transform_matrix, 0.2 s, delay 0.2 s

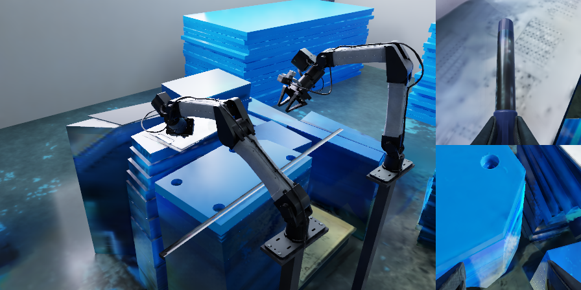R 370 -75 836, 22 69 -69, 95 -32 -2, 59. L 605 231 731, 46 -59 -66, -76 -64 5, 14. Camera -460 954 1401, 67 -56 -49, -64 -77 0
right matrix: 0.235 0.947 0.221 0.370 0.644 -0.322 0.694 -0.075 0.728 -0.020 -0.685 0.836; gripper: 0.059
left matrix: 0.455 -0.764 0.458 0.605 -0.487 -0.644 -0.590 0.231 0.746 0.046 -0.665 0.731; gripper: 0.014

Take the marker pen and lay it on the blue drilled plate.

right matrix: 0.225 0.952 0.208 0.371 0.649 -0.305 0.697 -0.069 0.727 -0.022 -0.686 0.835
left matrix: 0.337 -0.859 0.387 0.548 -0.541 -0.512 -0.667 0.215 0.771 0.016 -0.637 0.775; gripper: 0.009
